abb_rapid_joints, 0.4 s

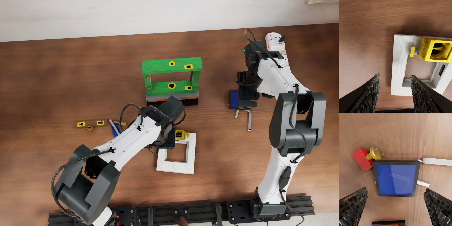R joints -3 123 92 -59 0 95, 410 -265 51, 1 0 -100, -99 13 -1, 91. L joints -39 102 64 -52 0 -32, 240 57 61, 1 -1 -100, -12 -99 1, 48. Camera 27 34 909, 36 -2 -93, -6 -100 -1
T_ROB_R: MoveAbsJ [-2.6,123.1,92.1,-58.5,0.0,95.3], vmax, fine, tool0;
T_ROB_R: g_MoveTo 90.6;
T_ROB_L: MoveAbsJ [-39.3,102.4,64.4,-51.9,-0.3,-31.9], vmax, fine, tool0;
T_ROB_L: g_MoveTo 47.6;

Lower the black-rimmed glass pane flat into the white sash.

T_ROB_R: MoveAbsJ [-2.6,123.5,91.5,-57.6,0.0,95.2], vmax, fine, tool0;
T_ROB_L: MoveAbsJ [-39.3,102.9,64.7,-51.9,-0.3,-31.7], vmax, fine, tool0;
T_ROB_L: g_MoveTo 47.8;
